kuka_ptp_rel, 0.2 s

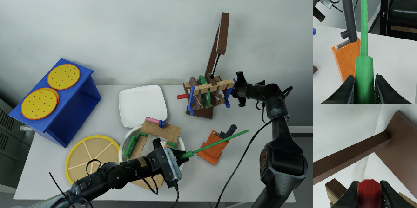R joints -15 115 -95 45 48 34, 531 -311 192, 63 38 -68, -68 -16 -72, 17. L joints -57 74 -58 -52 15 60, 190 -79 305, 34 -86 -39, -94 -34 -8, 16. Camera -2 -11 944, 51 2 -86, 0 -100 -2

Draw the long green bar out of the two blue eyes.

R: GRIP(0.0)
L: PTP_REL {A1 -4.04, A2 2.28, A3 0.85, A4 -0.75, A5 -5.43, A6 -0.20}
L: GRIP(0.0)
